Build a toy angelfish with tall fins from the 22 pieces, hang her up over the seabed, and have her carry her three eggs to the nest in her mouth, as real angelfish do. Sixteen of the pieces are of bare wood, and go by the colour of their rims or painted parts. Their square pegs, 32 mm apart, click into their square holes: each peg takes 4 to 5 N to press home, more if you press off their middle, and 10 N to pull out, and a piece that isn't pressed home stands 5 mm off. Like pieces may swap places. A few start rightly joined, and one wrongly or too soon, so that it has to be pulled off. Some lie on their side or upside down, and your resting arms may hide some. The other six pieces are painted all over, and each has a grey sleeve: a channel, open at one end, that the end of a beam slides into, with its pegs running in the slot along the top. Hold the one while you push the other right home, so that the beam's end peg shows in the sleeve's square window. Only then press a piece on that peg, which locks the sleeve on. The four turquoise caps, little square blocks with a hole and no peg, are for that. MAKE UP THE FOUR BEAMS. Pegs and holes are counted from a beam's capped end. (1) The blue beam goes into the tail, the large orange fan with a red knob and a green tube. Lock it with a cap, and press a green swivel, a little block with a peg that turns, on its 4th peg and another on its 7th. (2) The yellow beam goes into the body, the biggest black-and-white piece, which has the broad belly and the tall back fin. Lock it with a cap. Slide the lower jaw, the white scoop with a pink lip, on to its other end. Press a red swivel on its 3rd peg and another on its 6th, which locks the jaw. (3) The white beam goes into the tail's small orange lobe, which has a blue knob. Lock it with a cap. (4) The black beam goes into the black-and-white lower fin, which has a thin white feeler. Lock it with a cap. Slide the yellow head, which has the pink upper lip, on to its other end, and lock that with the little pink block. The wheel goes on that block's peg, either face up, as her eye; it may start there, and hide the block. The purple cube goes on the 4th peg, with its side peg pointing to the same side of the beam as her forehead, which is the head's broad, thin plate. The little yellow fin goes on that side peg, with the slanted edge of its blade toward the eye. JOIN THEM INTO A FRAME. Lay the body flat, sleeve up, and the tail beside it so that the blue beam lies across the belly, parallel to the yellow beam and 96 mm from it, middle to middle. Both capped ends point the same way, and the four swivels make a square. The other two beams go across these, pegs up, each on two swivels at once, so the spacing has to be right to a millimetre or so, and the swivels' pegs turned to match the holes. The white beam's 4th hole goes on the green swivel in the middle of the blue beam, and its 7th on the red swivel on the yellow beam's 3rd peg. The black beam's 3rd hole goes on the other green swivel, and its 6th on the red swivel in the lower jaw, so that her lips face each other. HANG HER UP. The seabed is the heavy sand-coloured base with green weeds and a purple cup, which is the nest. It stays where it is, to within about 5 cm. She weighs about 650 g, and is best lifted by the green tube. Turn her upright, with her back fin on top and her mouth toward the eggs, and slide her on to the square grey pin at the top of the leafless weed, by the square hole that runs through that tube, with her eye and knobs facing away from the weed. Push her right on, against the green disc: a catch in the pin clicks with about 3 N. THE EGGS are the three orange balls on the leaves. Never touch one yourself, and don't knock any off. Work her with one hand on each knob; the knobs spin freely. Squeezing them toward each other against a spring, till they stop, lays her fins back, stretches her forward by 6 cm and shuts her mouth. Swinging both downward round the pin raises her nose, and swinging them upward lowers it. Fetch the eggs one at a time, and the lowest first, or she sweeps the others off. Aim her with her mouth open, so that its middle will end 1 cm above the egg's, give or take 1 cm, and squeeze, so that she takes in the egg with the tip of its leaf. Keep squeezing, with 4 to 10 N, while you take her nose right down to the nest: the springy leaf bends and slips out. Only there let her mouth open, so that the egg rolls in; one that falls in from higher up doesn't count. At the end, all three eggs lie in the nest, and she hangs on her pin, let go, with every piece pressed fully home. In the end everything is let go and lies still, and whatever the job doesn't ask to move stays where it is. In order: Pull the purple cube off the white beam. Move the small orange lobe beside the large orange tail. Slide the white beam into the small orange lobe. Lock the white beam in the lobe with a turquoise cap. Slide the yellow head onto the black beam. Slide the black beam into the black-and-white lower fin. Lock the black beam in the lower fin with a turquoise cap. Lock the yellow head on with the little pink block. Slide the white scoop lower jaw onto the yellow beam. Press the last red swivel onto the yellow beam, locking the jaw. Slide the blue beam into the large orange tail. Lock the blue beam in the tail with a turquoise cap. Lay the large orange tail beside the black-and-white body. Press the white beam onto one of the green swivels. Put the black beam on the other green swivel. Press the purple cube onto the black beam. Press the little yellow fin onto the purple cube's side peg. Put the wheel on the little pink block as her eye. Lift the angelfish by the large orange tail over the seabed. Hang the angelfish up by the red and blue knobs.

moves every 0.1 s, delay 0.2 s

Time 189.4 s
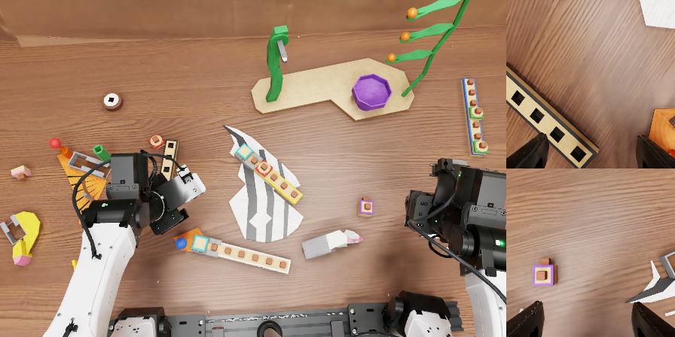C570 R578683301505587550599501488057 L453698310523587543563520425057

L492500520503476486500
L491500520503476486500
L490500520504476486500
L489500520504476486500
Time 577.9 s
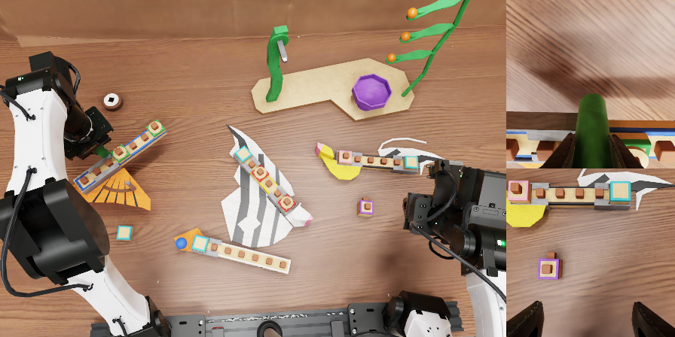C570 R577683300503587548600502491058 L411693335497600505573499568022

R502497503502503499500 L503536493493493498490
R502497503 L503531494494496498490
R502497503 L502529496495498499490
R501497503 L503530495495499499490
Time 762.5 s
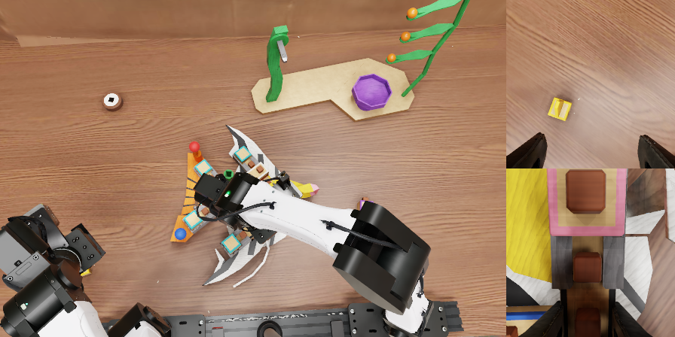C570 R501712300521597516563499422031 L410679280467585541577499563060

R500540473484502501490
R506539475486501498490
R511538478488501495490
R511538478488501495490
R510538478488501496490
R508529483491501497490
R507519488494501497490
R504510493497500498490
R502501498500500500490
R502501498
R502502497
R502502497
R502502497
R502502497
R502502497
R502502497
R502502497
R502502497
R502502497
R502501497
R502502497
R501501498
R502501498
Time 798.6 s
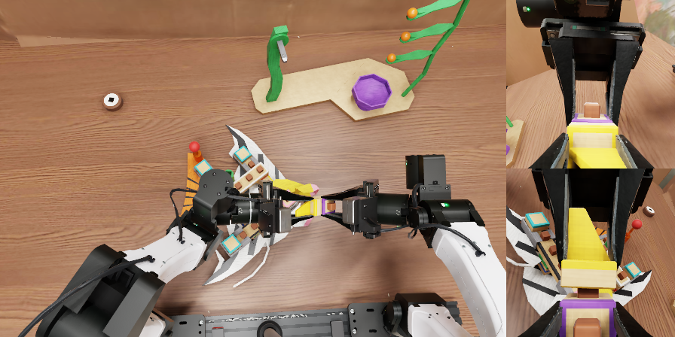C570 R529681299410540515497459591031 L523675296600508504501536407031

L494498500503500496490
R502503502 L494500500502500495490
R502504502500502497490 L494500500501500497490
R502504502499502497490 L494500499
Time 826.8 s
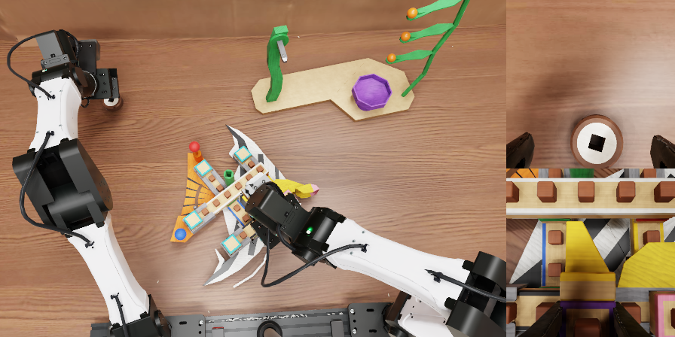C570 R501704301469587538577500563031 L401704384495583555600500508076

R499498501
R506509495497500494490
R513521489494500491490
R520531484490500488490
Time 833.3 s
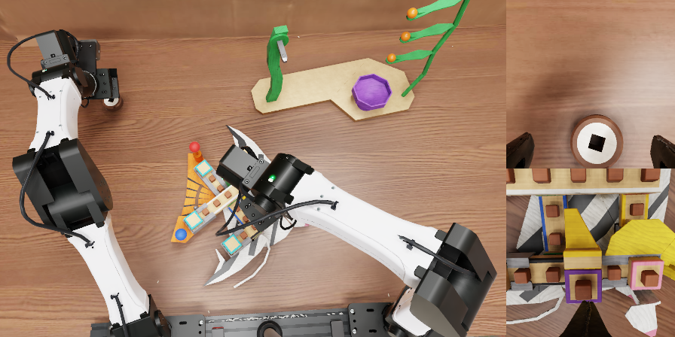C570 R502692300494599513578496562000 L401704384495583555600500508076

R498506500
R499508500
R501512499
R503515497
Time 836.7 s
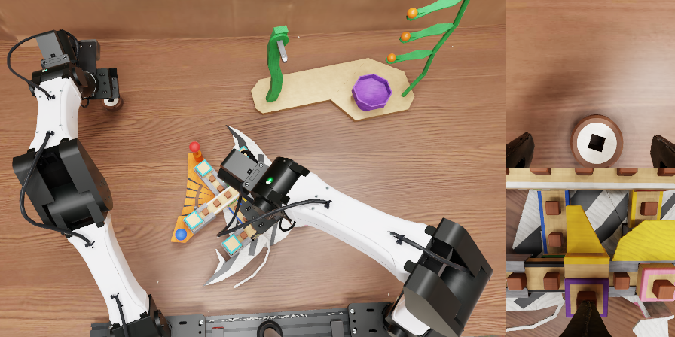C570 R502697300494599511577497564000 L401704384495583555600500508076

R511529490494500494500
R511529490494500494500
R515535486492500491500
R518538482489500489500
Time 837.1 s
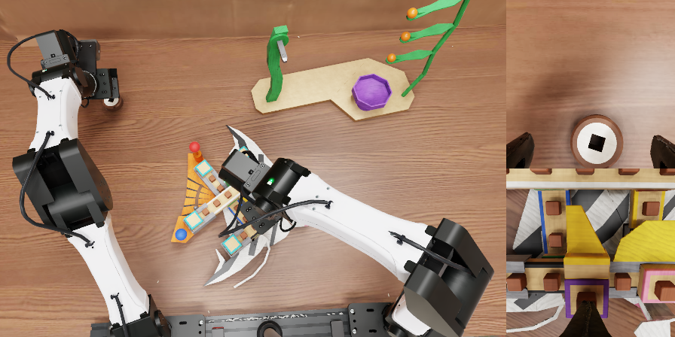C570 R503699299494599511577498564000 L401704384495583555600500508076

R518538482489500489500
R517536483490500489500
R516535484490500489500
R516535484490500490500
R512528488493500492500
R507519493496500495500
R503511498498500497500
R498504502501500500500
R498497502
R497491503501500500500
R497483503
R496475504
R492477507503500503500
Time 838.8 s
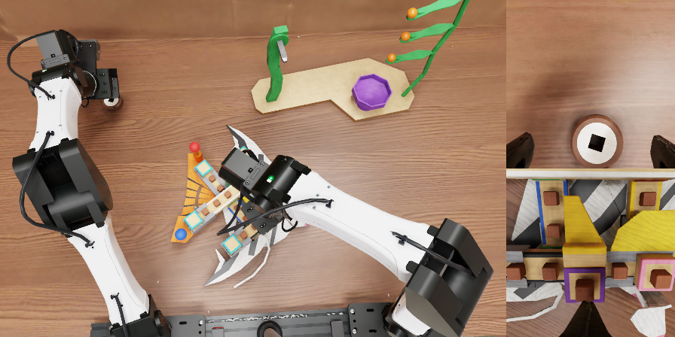C570 R503696299496599509577497564000 L401704384495583555600500508076

R493486506503500503500
R493486507504500503500
R492486507504500503500
R492486507504500503500
R492486507504500504500
R492486506503500504500
R493487506503500503500
R493487506503500503500
R495472507505502505540 L500503499499503500500
R497457509507505506540 L501506499499507500500
R498443511510507508540 L502508499498510500500
R495448511511506509521 L504507500499510499500
R509455510512509509511 L503506502499511499500
R525464508511512507500 L502503502500512499500
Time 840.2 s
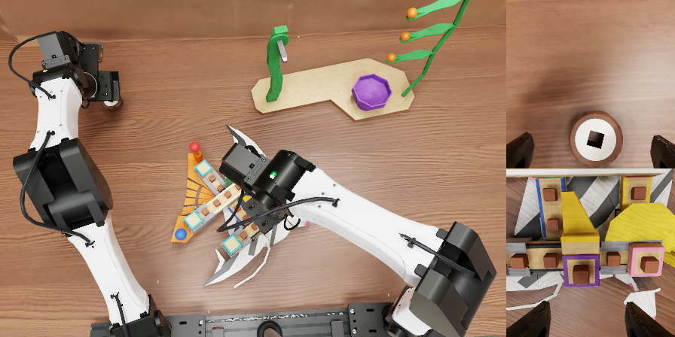C570 R504688299494599511579498562058 L402707383498585553600501502076

R538468506511514506500 L501503503501513499500
R544478502511515504500 L500511502501513499500
R546487500510515503500 L500518502500513498500
R545492501510515502500 L500524501500512498500
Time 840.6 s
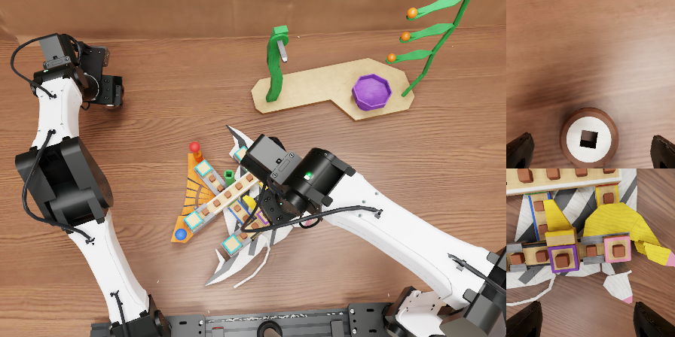C570 R516681300491598519586498550059 L403711383504586550599501490076

R531491504508511502500 L500517502501510498500
R530492504509511502500 L499510502502506498500
R535494504509512502500 L499505504503504499500
R544494502510514502500 L498506504503503499500
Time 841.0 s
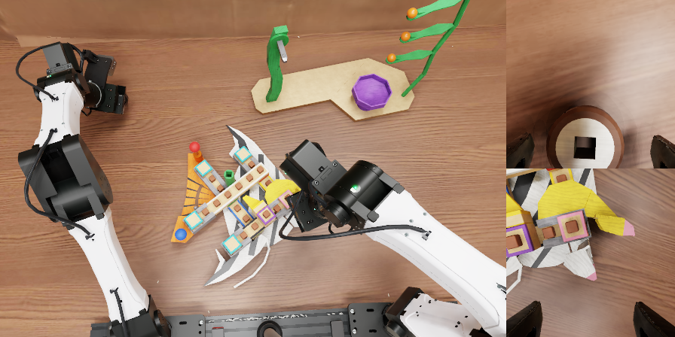C570 R525682300492597524591497541059 L403717382509587548598500483076

R531491503509511502500 L499508501501502498500
R530492503509510502500 L500510499500502497500
R535495503509511501500 L500511499
R543496502509513501500 L500510499
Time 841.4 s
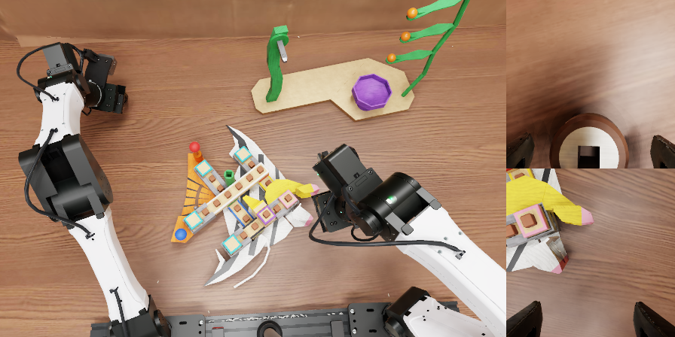C570 R539683300494595530596497527059 L403718383509587549598501481076

R531493502509508501500 L499508499
R531494502509508500500 L499506499
R535496502509509500500 L499506498
R542496501509511500500 L499506498
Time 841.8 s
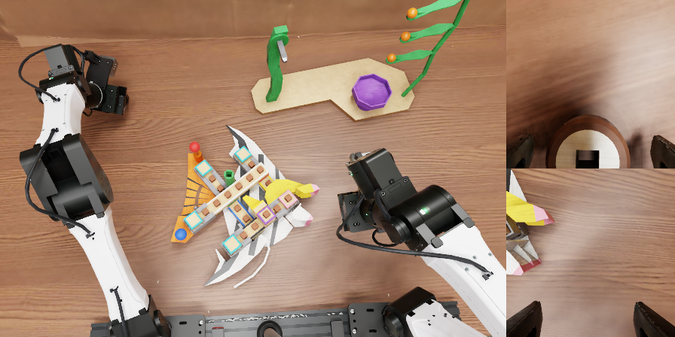C570 R549683300496594535599498517059 L403718383509586550598501481076

R529495501508506500500 L499506498
R527494501508505501500 L499504498
R529494501507506501500 L499503498
R530494500507507501500 L499501498
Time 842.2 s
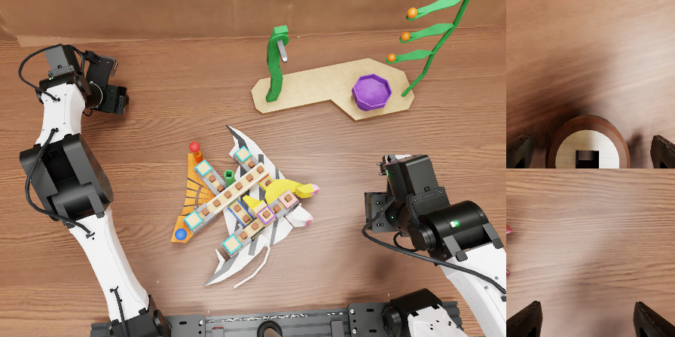C570 R563684300502591541600497502059 L403718383509586550598501481076

R523494501507504501500 L499500498
R518494501507502501500
R514494501506501501500
R511494501506501501500
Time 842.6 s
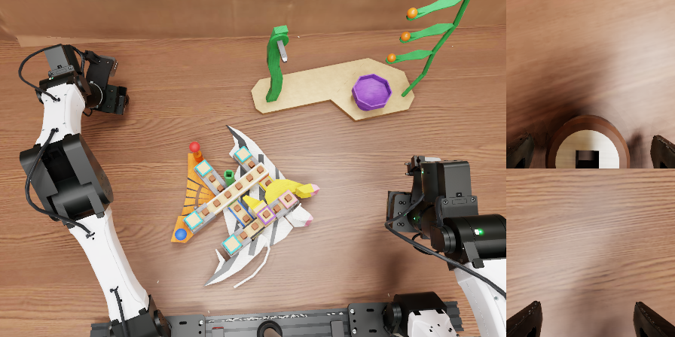C570 R572684300505590544600499492059 L403718383509586550598501481076

R509494502505500501500
R507494502505500501500
R506494502505500500500
R506494502505501500500
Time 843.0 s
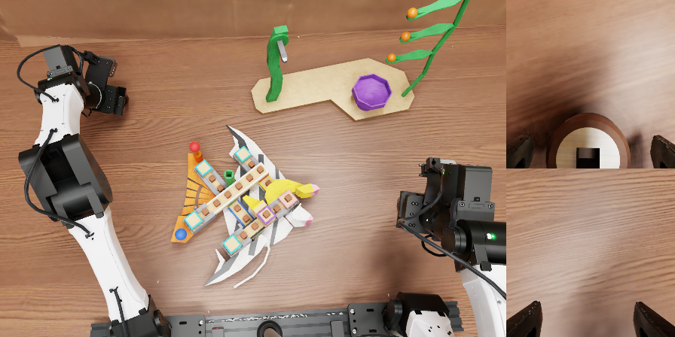C570 R576684300505589545599500490059 L403718383510586550598499481076

R507494502505501500500
R505493502505501500500
R502494502504500500500
R500493502504499500500
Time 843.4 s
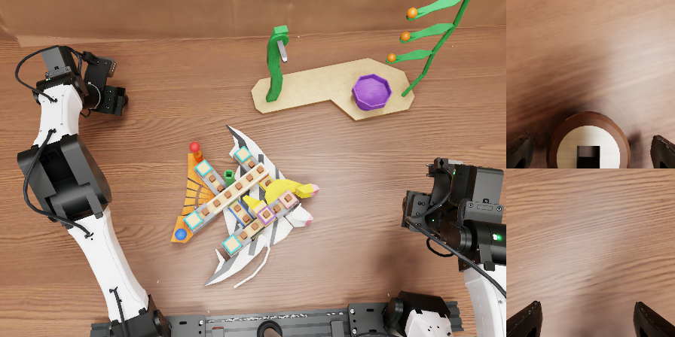C570 R578684300505588546599500487059 L403718383511586550598499480076

R500493502504499500500
R499493503504499500500
R499494503504499499500
R499494503504500499500
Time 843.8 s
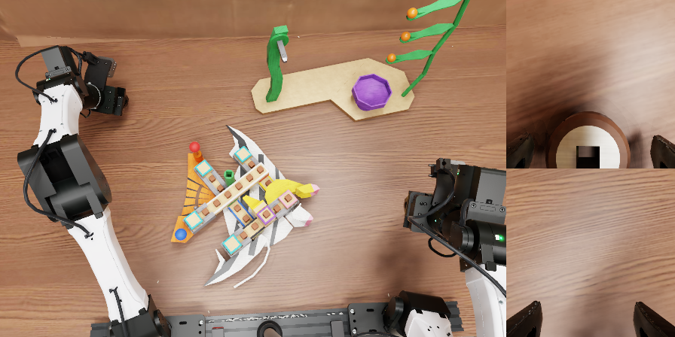C570 R578684300505588546599501488059 L403719383512586550598498480076

R499494502504500499500
R500494502504500499500
R501494502504500499500
R501493502504500499500
R500493502504500499500
R499493502504500499500
R499493502504500499500
R500493502504500499500 L500501501
R501494502504500499500 L500504501
R500494502504500499500 L500504501500499501460
R500494502504500499500 L500503501500499501460
R500493502504500499500 L500501501501499501460
R500493502504500499500 L500501501501500501460
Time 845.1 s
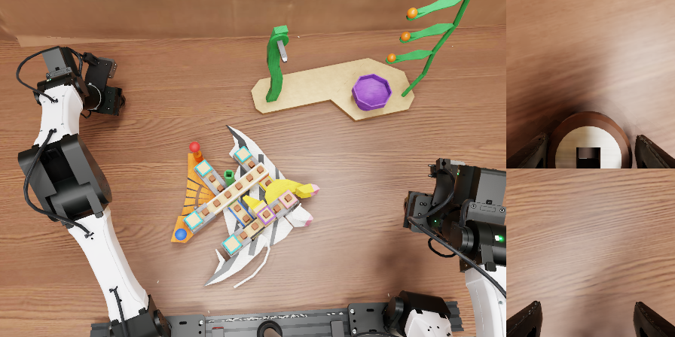C570 R578684300505588547599501488059 L403719383512586549598498480051

R500493502504500499500 L500501500500500501460
R499493502504500499500 L500502499500499500460
R499493502504500499500
R500493502504500499500 L501502499
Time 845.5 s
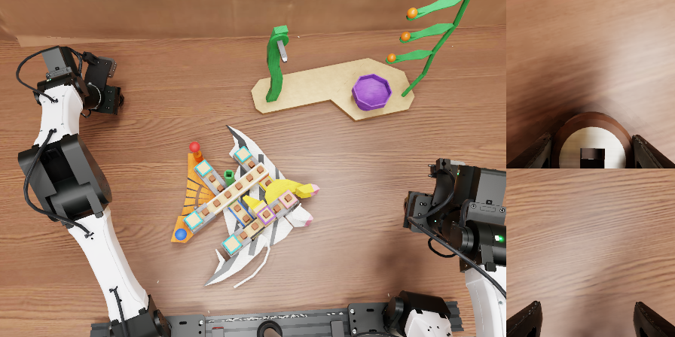C570 R578684300505588547599501488059 L403719383511586550598499480051

R501493502504500499500 L500502499
R500493502504500499500 L500502499
R500493502504500499500 L501502499
R500493502504500499500 L501502499
R500493502504500499500 L500502499
R499493502504500499500 L500502499
R499494502504500499500 L501502499
R500495502 L500502499
R501496502 L500502499
R501496502 L501502499
R501496502 L500502499
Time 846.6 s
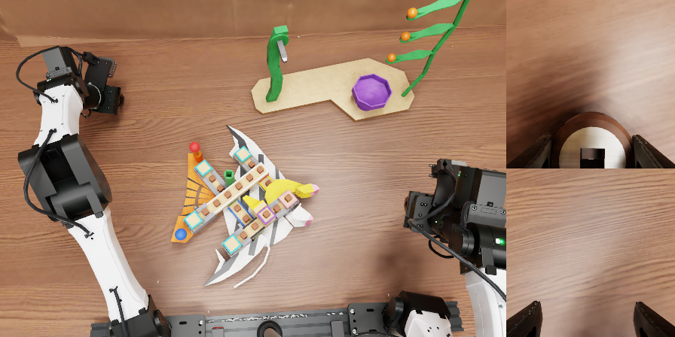C570 R578683301505587549599501488059 L403719383511586550598499480051

R500496502 L500502499
R500496502 L501502499
R501496502 L501502499
R501496502 L500502499
R501496502 L500502499
R500496502 L501502499
R500496502 L501502499
R501497501 L500502499
R501497501 L501502499
R500497501 L500488501
R500497501 L499474503502499501490
R501497501 L497460507504499502490
R501497501 L496451509506498502490
R500497501 L498435507506494502490
R500497501 L501421504505491502490
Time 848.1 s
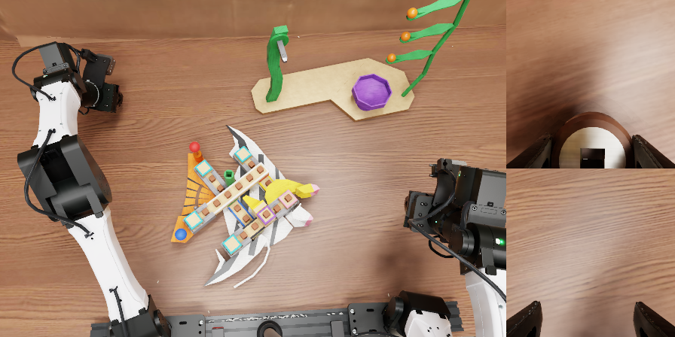C570 R578683301505587549599501488059 L403713383512587549598498480051

R500497501 L500429505506492503490
R501497501 L504421504509490504490
R501497501 L511419497507488503490
R500497501 L526422486505487502490
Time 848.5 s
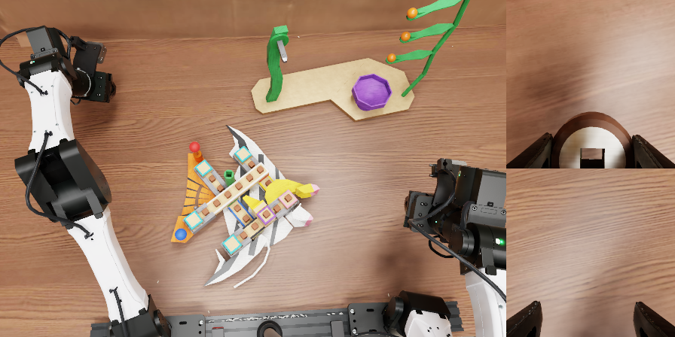C570 R578683301505587549599501488059 L402702383508587549599498487051

R500497501 L536424482506486502490
R501497501 L541443476505487502490
R501497501 L539465474504487502490
R500497501 L535483472501488501490
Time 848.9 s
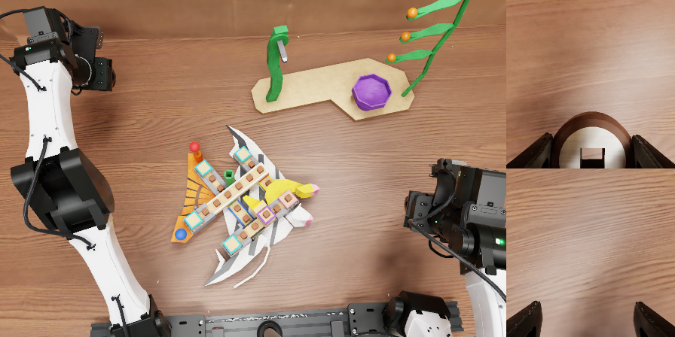C570 R578683301505587549599501488059 L414683377502586551600498498051

R500497501 L522491477500490501490
R501497501 L522489479502490501490
R501497501 L525487477503489502490
R500497501 L533485472503489502490
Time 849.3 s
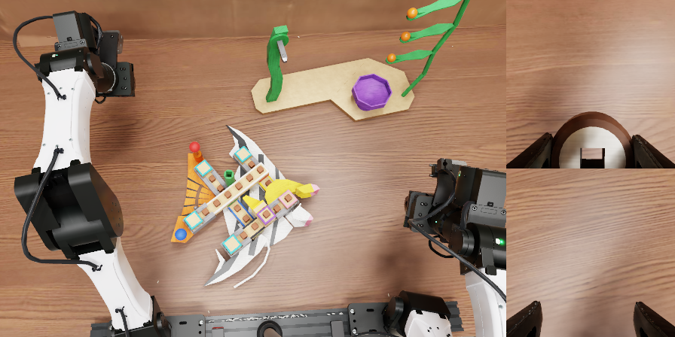C570 R578683301505587549599501488059 L422685371500587549600498504051

R500497501 L526482480504491502490
R501497501 L524481480505490502490
R500497501 L526483478505489502490
R500497501 L529485472504488502490
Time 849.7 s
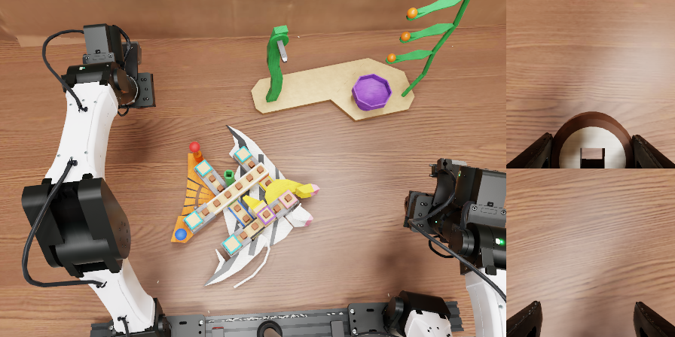C570 R578683301505587549599501488059 L433685365497588548599498510051

R501497501 L523483481505491501490
R501497501 L521483481505490501490
R500497501 L523485478505489502490
R500497501 L528486473505487502490
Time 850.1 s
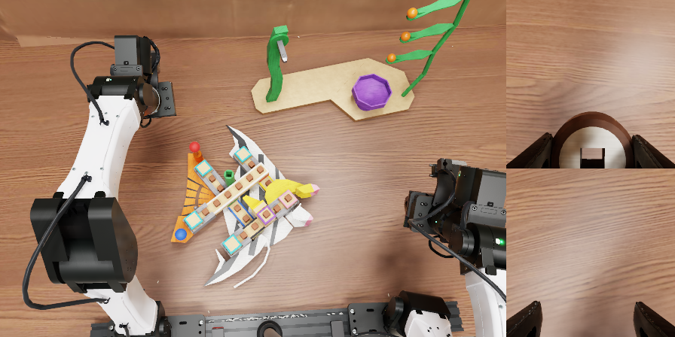C570 R578683301505587549599501488059 L443685359494588547599498516051

R501497501 L522484481505490501490
R501497501 L519484481506489501490
R500497501 L521487477505488502490
R500497501 L526488471504487502490
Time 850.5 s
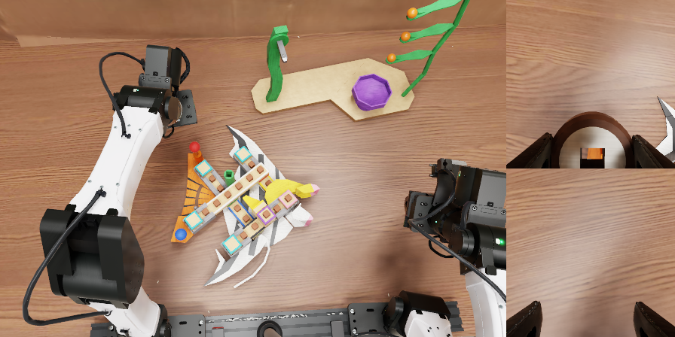C570 R578683301505587549599501488059 L453684354490588547597499523051

R501497501 L520487478504490501490
R501497501 L517487478505489501490
R500497501 L519488476505488502490
R500497501 L525489471504487502490
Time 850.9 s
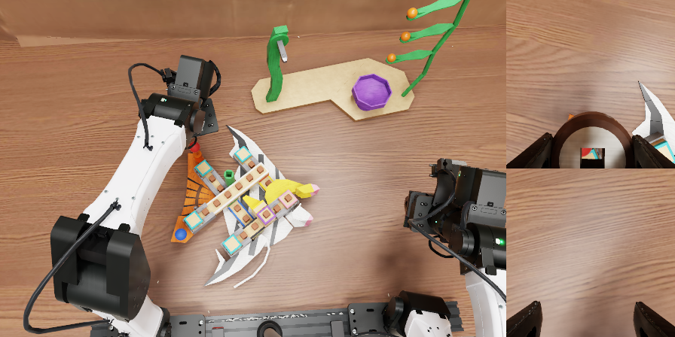C570 R578683301505587549599501488060 L463684348487588546596499529051

R500497501 L518488479505490501490
R501497501 L516488480506488501490
R501497501 L518487477506488501490
R500497501 L525487473506487501490
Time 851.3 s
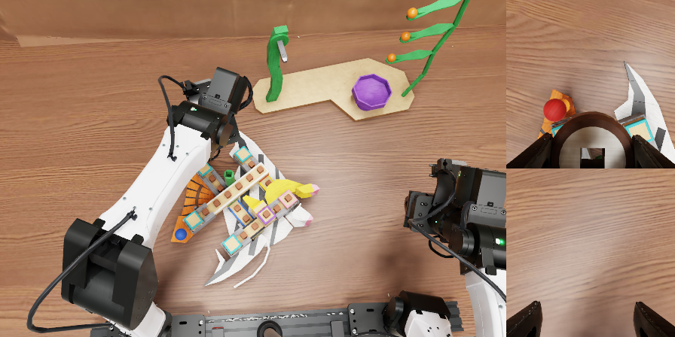C570 R578683301505587549599501488060 L472684341483588544594501535051

R500497501 L518486482507489500490
R501497501 L517485485508488500490
R501497501 L521485484508488500490
R500497501 L529486481508488500490
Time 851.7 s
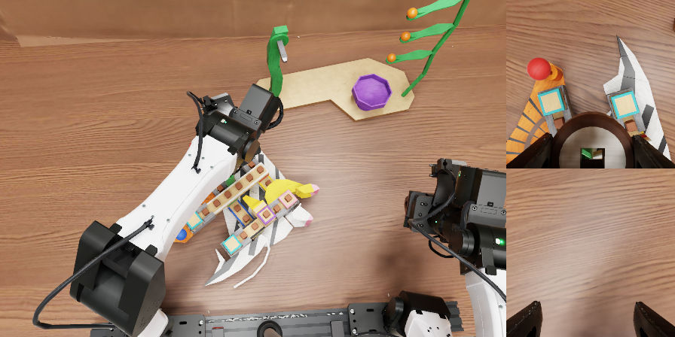C570 R578683301505587549599501488060 L482684333478588542591502542051

R500497501 L521490488507490500490
R501497501 L520493489506489500490
R501497501 L522494485506488501490
R500497501 L530493482506488501490
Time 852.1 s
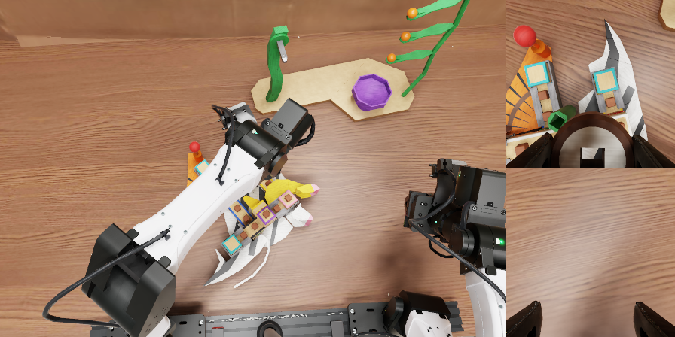C570 R578683301505587549599501488060 L491683327475588541587502548051

R500497501 L522493488507490500490
R501497501 L521494489507489499490
R500497501 L523494485507489500490
R500497501 L529495483507489500490
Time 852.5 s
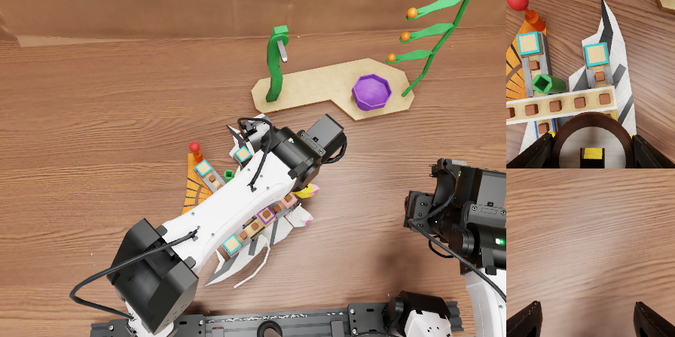C570 R578683301505587549599501488060 L500683322472588539584502554051

R501497501 L528503484507489499490
R501497501 L520508489507489499490
R500497501 L512510493506490500490
R500497501 L506509496506492500490
